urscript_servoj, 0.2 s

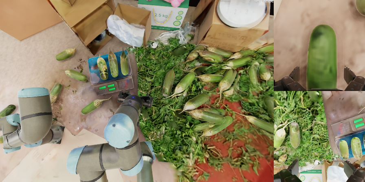R joints -72 -53 -112 -78 80 18, 368 -366 429, 48 -1 -88, 2 100 0, 87. L joints 25 -47 -163 -61 90 125, 57 491 27, -1 0 -100, 17 99 0, 87. Camera 278 -426 1029, 17 11 -98, 16 -98 -8
servoj([-1.2567, -0.9203, -1.9519, -1.3663, 1.4020, 0.3119]) # right
rq_move(1) # right
servoj([0.4372, -0.8161, -2.8404, -1.0682, 1.5736, 2.1860]) # left
rq_move(1) # left

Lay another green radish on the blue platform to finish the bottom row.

servoj([0.4371, -0.8102, -2.8379, -1.0765, 1.5737, 2.1916]) # left
rq_move(118) # left
